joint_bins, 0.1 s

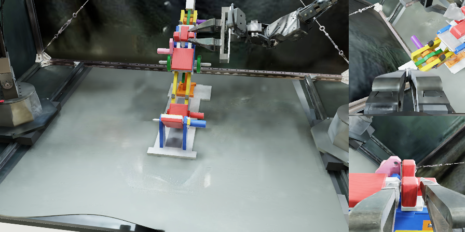R joints -35 0 43 -48 -52 -15, 159 -19 247, -2 100 -3, 69 3 72, 19. L joints 33 4 -15 -6 60 80, 271 23 346, 24 -61 -76, -60 52 -61, 0. Camera -745 -87 587, 82 11 -56, 13 -99 0

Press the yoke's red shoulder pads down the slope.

128 128 128 128 127 128 71 128 128 128 128 128 128 0
